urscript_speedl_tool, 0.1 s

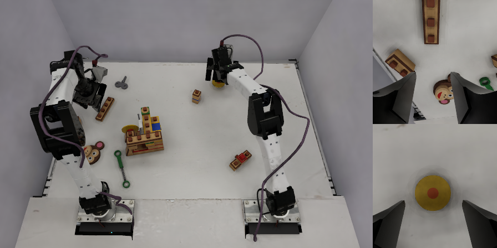R 169 906 763, 10 71 70, 99 0 -14, 85. L -378 845 559, 4 97 24, 96 3 -29, 54. Camera 965, 1 87 49, 100 -1 0

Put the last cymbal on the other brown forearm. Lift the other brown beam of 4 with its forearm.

speedl(in_tool([0.000, 0.000, 0.000, 0.00, 0.00, 0.00]), a=5) # right
rq_move(18) # right
speedl(in_tool([-0.014, -0.017, 0.079, -0.05, -0.06, -0.01]), a=5) # left
rq_move(107) # left
